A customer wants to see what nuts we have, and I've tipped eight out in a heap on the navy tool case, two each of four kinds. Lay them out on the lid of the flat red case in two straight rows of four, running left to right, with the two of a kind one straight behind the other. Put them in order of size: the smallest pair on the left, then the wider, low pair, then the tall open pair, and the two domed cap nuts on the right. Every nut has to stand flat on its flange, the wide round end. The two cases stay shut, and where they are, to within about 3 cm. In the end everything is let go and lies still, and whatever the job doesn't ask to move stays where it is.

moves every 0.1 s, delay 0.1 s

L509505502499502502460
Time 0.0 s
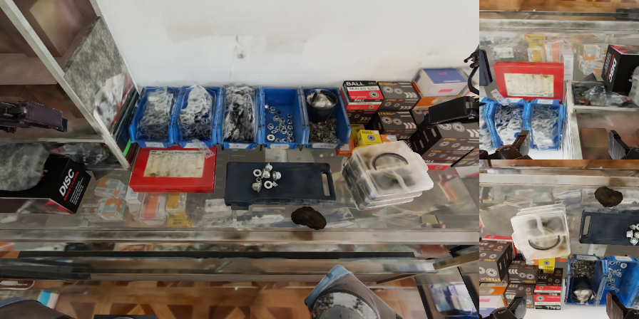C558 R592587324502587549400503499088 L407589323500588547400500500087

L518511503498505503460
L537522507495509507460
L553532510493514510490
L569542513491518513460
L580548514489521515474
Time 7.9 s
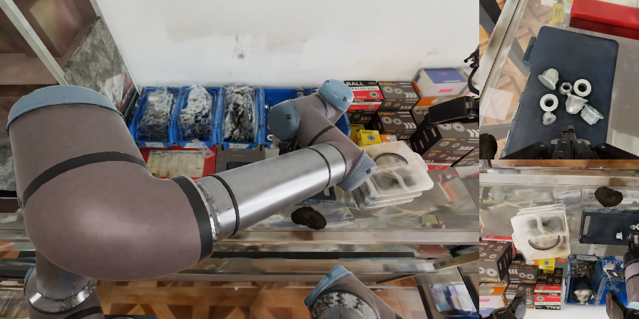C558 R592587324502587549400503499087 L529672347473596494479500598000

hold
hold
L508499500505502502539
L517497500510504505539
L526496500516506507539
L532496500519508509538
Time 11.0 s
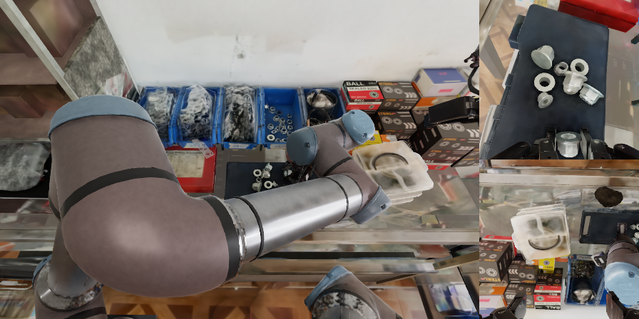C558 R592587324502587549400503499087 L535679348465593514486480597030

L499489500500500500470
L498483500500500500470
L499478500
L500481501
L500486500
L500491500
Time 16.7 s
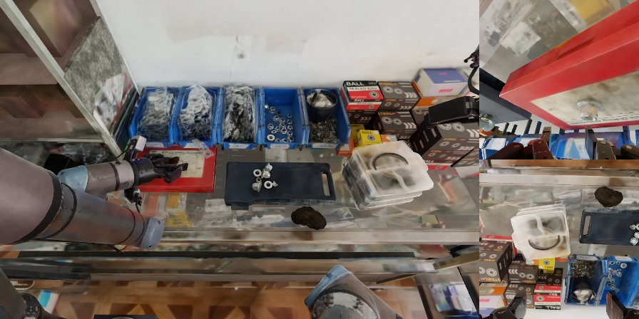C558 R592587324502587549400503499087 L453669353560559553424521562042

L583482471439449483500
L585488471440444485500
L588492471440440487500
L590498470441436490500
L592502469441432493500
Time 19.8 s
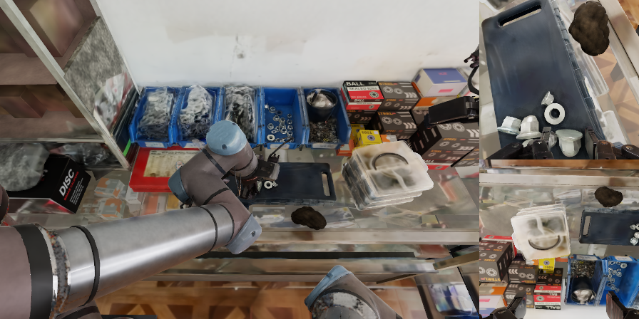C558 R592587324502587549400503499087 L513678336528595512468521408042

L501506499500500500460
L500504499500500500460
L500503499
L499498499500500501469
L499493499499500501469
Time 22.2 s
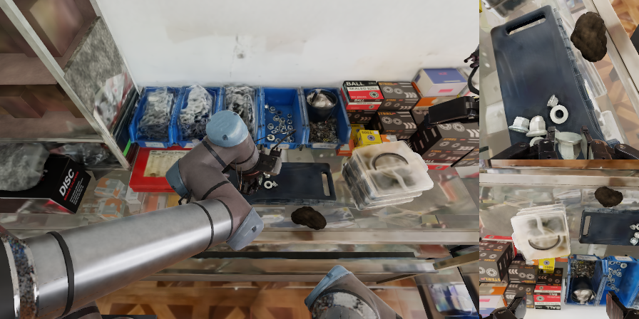C558 R592587324502587549400503499087 L512671336527596512467521408031

L444495510522513528490
L425495514528517539490
L411495517532519547490
L407497518531520551490
L406499518530519552490
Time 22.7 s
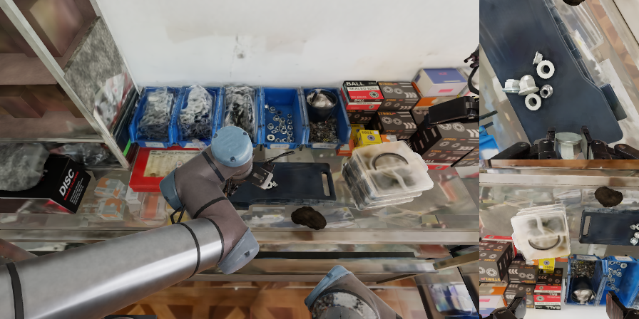C558 R592587324502587549400503499087 L495670339499595532448527419031

L408502518528518554490
L409506517526517555490
L421512515522514549490
L433518512517511542490
L454520508512508529490
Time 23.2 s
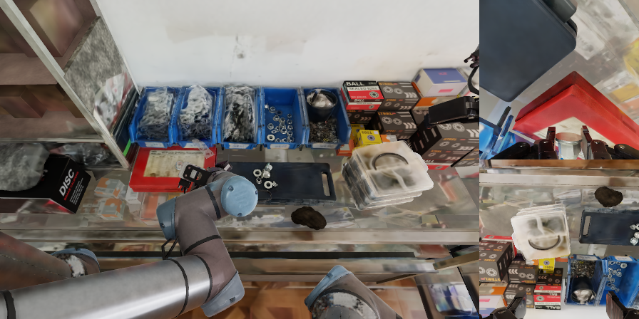C558 R592587324502587549400503499087 L467672344461570560424512437031

L471522505507505519490
L485518502504503510490
L492515501502501505490
L496510500501501503514
L498507500500500502507
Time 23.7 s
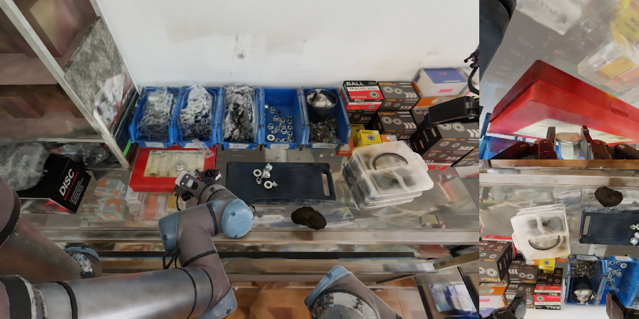C558 R592587324502587549400503499087 L458677346452556567419501441031

L499504500500500501507
L500503500500500501507
hold
hold
hold
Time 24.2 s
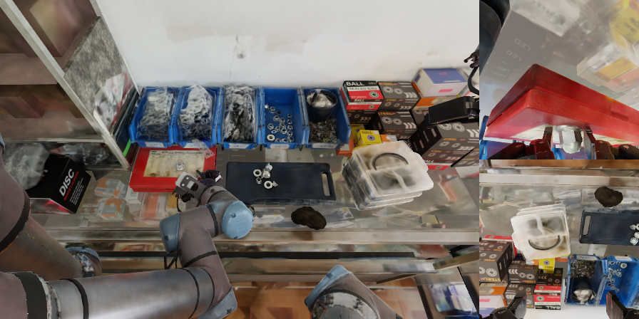C558 R592587324502587549400503499087 L458678346451556567419500441038

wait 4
L500496499
L501492498
L506482494
L511473491500500498500
L528471489498498495500
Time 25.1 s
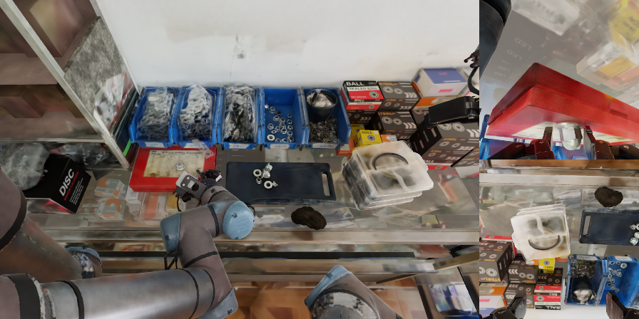C558 R592587324502587549400503499087 L458677345451555567419499441038

L543470488496496492500
L564475487494492488500
L581479486492490485500
L591485486491488484500
L595490486491487483500
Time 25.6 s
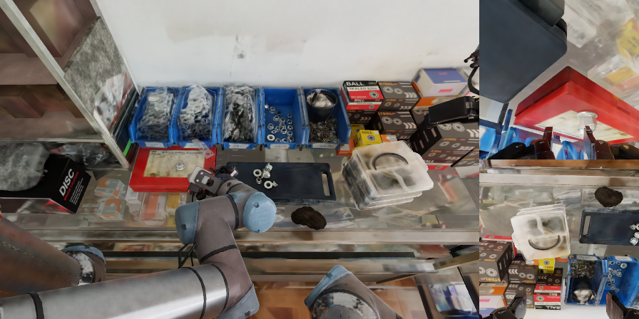C558 R592587324502587549400503499087 L473669342453562562423504437038

L597496486490487484500
L597500486490486484500
L598506486490486484500
L598510485490486484500
L583511488491488487500
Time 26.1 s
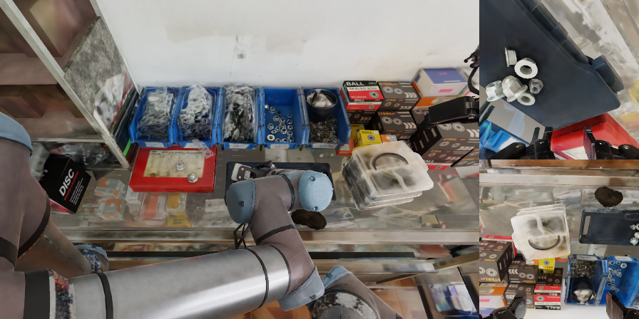C558 R592587324502587549400503499087 L502668338457576549433510426038

L568510490493490490500
L545508493495493493500
L527505496497496496500
L514503497498497498500
L507501499
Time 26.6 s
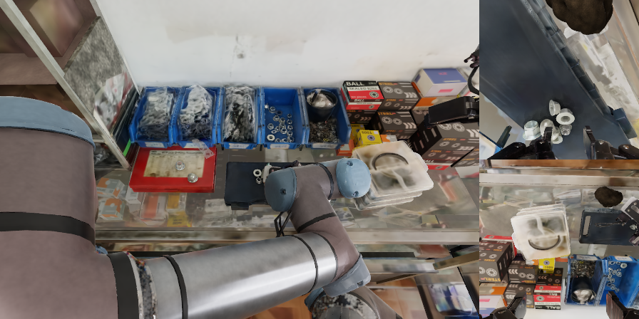C558 R592587324502587549400503499087 L521670336461583540442511419038

L503501499
hold
hold
hold
hold
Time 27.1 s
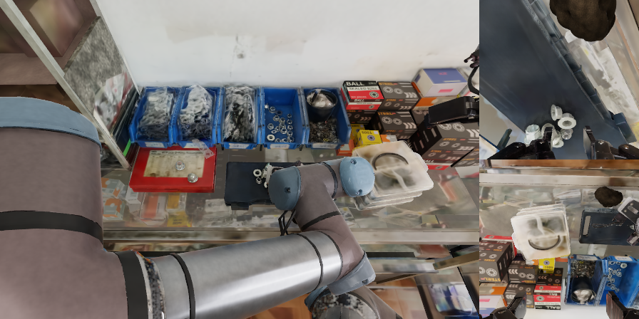C558 R592587324502587549400503499087 L522671335461583539443511419038

hold
L498503502
L496506503
L496507504
L495510504
L494511505
L494512505
L493513506
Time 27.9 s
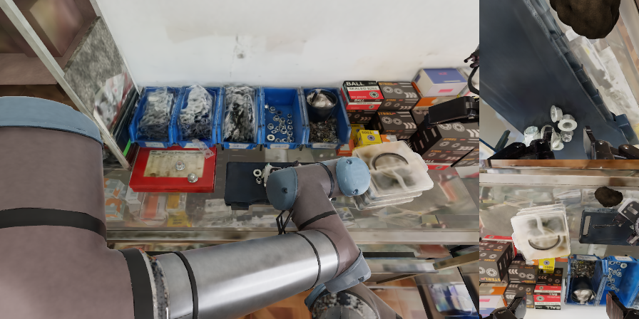C558 R592587324502587549400503499087 L521673336461584538443511418038

L493513506
L494512506
L494512506
L494512505
L495510505
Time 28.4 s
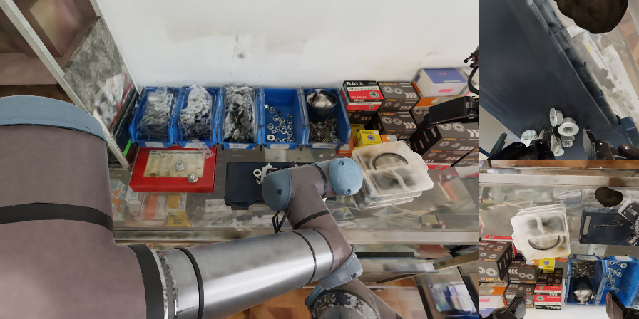C558 R592587324502587549400503499087 L519677338461584538443511418038

L496509504
L497507503500501500462
L497505502500501500462
L498503501500501500462
L499502501
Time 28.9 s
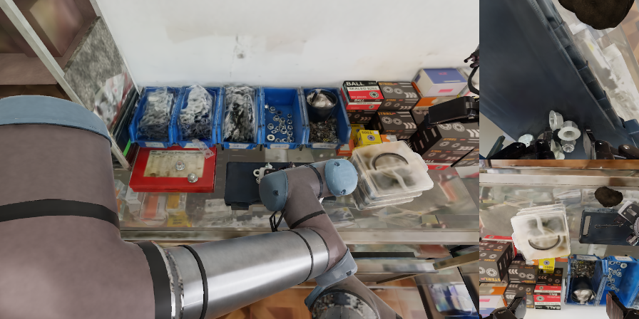C558 R592587324502587549400503499087 L518679339461584539443511419031

L499497500500500500475
L499493500500500500475
L499492500500500500475
L499489500
L500486500
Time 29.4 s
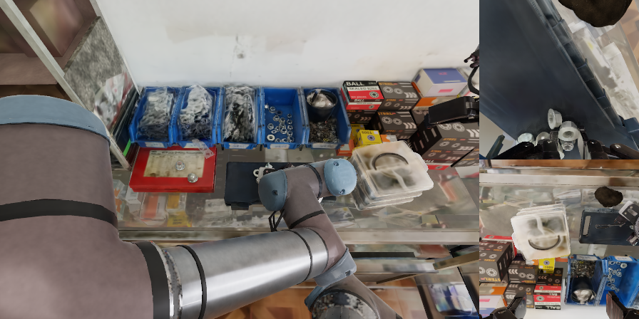C558 R592587324502587549400503499087 L518678339461584539443511419025

L500484500
L501483500
L501484500
L501483500
L501483500
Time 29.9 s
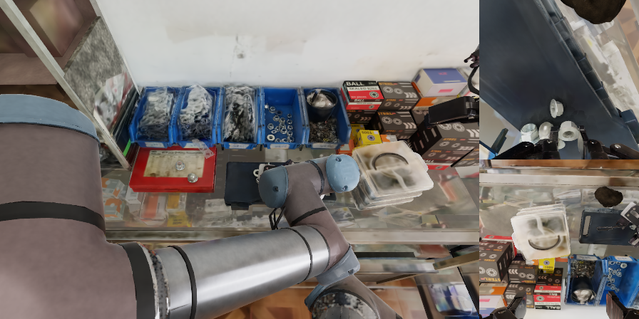C558 R592587324502587549400503499087 L518674339461584539443511419025

L501486500
L501490500
L501493500
L500496500
L500497500
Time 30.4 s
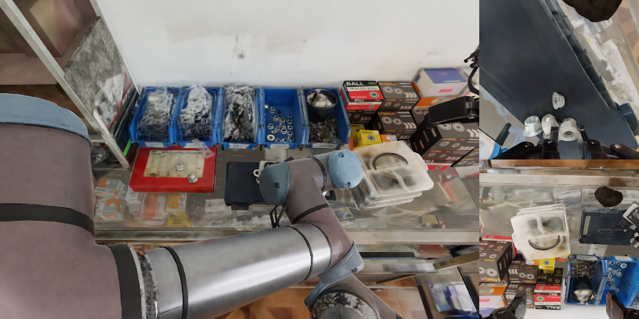C558 R592587324502587549400503499087 L518671339461584539443511419025

hold
hold
hold
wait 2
L495501500498498494490
L490501500496496488490
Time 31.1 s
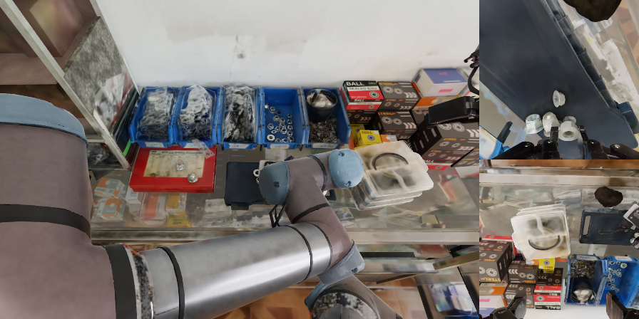C558 R592587324502587549400503499087 L518670339461584539443511419025

L476502500490491473490
L464502500486486460490
L454504500479481450490
L448504500475478442490
L445507500470477440490
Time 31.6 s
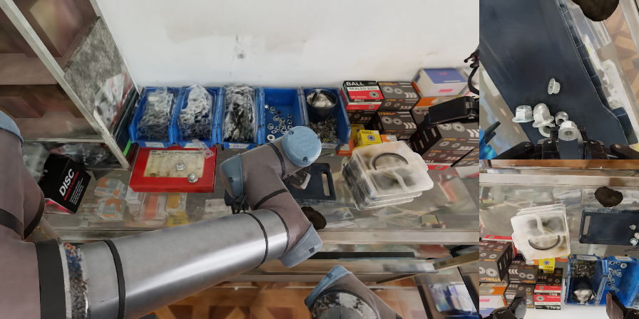C558 R592587324502587549400503499087 L510671339485596525457516411025

L443509500467476438490
L452513500472480449490
L462516500477484459490
L474518499485490474490
L484519499491494485490
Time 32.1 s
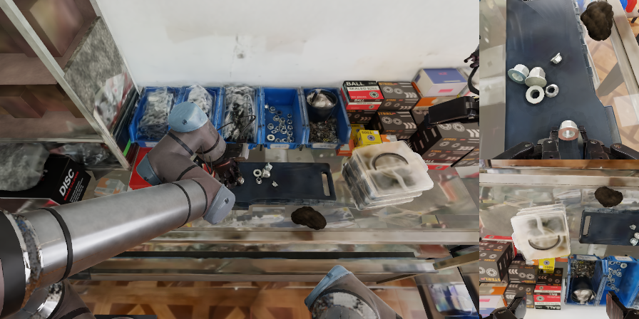C558 R592587324502587549400503499087 L495675339538593499485504401025

L491516499495497492490
L496513499497499496490
L498509500
L499506500
L499504500500500500514
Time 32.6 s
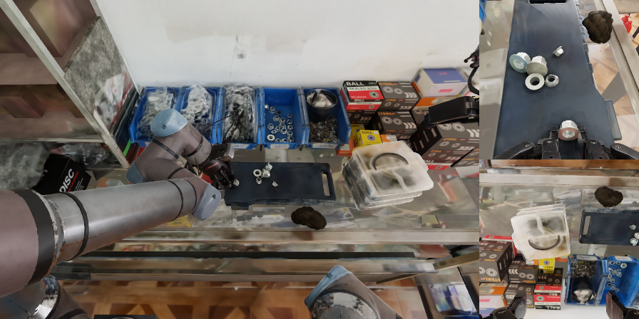C558 R592587324502587549400503499087 L493679339547588495489500401025

L499503500500500500507
L499502500500500500507
L499502499500500500507
hold
hold
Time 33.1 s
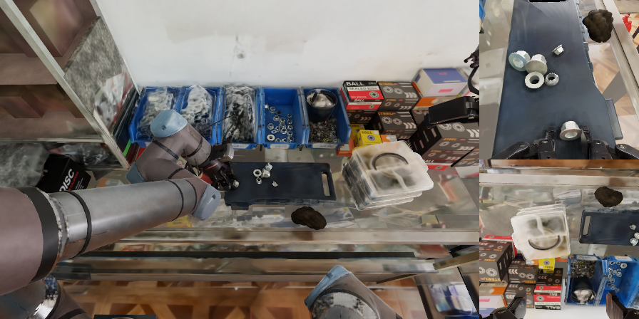C558 R592587324502587549400503499087 L492680339547588495489500401032

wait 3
L500495500
L499490501
L500478501500499510500
L501466501500498519500
L505462501501497536505
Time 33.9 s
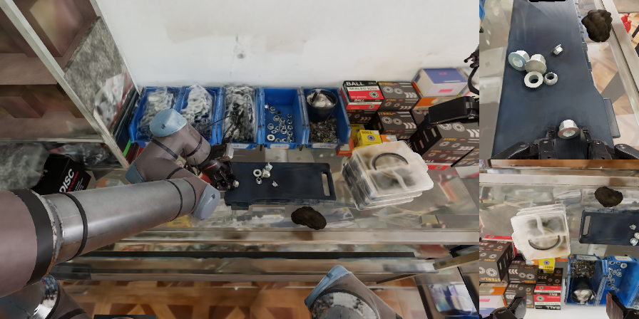C558 R592587324502587549400503499087 L492679339545589495489499401031

L509461500501496549505
L511469499503495559505
L513475499504495565505
L514487499506495569500
L515499499506496572500
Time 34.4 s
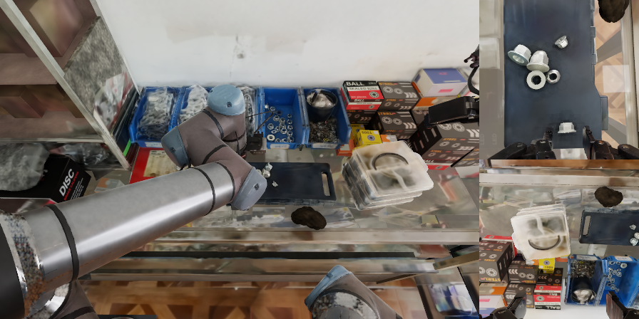C558 R592587324502587549400503499087 L494671339496600495496495400036

L514505499506497562500
L513508500506498551500
L509506500505500534500
L506504500503500521500
L504502500502500511500
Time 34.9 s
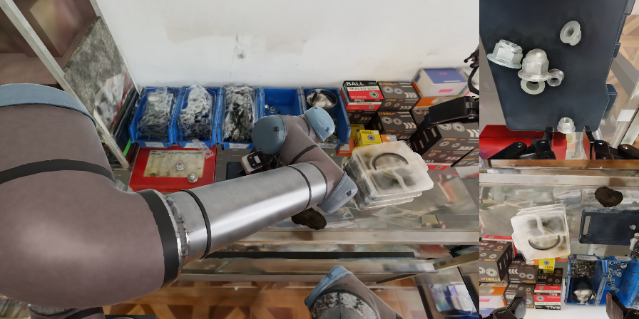C558 R592587324502587549400503499087 L498672339441581498502498400036

L503501500501500505500
hold
hold
hold
hold
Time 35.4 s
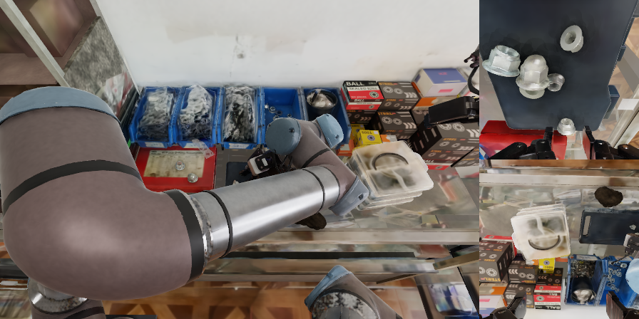C558 R592587324502587549400503499087 L499672339435576499502500400036

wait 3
L496504500
L492508500
L486513500
L482517500
L482518500
L483518500
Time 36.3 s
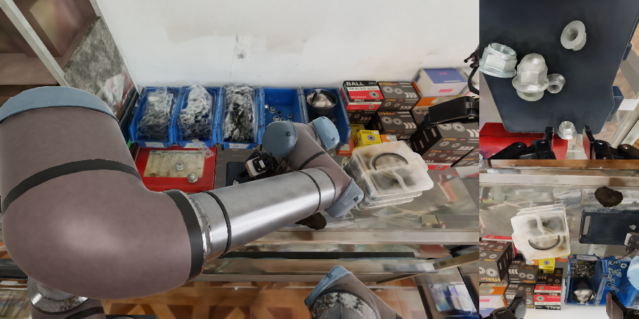C558 R592587324502587549400503499087 L496675339435576499502500400036

L486514500
L489511500
L492507500500499500463
L494505500500499500463
L496503500500499500463
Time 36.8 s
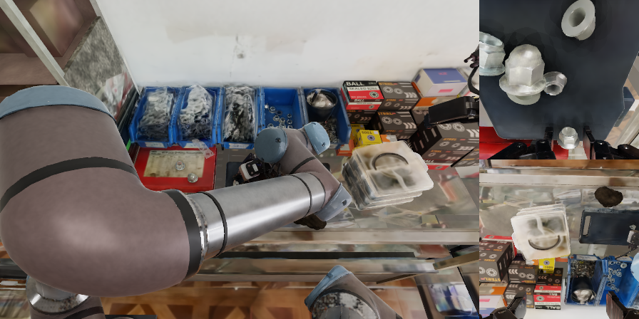C558 R592587324502587549400503499087 L493679339435576499502500400036

L497502499
L498496499500500500474
L498491499500500500474
L498486499500500500474
L499482499
L499484500
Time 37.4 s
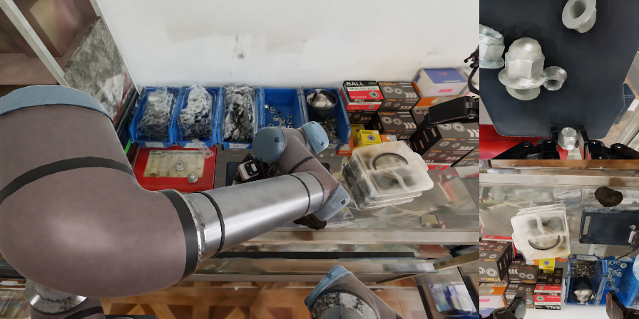C558 R592587324502587549400503499087 L492678338435576499502500400026

L500488500
L500493500
L500496500
L500498500
hold
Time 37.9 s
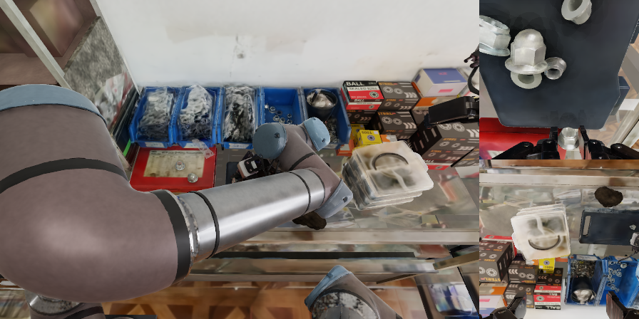C558 R592587324502587549400503499087 L492675338435576499502500400026

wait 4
L494494502503498497490
L487487504507496493490
L472475509514492485490
L458464514521488477490
L442458519527482467490
